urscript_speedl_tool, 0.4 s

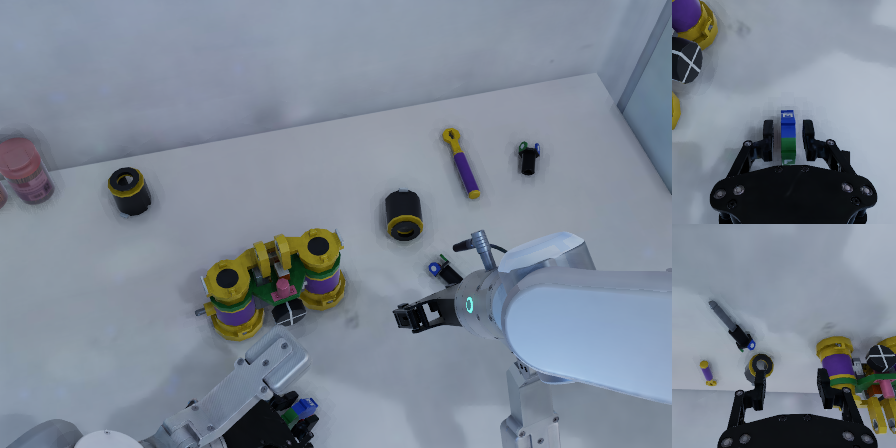R 98 633 311, -19 88 44, -92 0 -40, 48. L -43 704 220, 53 71 47, 67 -1 -74, 26. Camera 744, 0 84 54, 100 0 0

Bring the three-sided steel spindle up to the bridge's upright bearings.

speedl(in_tool([-0.005, -0.013, 0.007, 0.03, 0.02, 0.36]), a=5) # right
rq_move(74) # right
speedl(in_tool([0.023, 0.001, -0.051, -0.01, 0.02, 0.00]), a=5) # left
rq_move(159) # left
